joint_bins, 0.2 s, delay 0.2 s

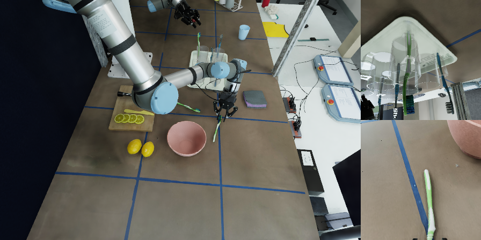R joints 50 -50 69 -107 106 -214, 596 -438 36, -17 -50 -85, -95 31 0, 34. L joints -20 -96 -107 -163 -66 153, 435 187 214, 68 -57 -47, 67 74 7, 42. Camera 403 -1121 985, -3 57 -82, 100 7 1

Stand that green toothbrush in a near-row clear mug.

128 128 127 129 128 128 99 128 128 128 128 128 128 122
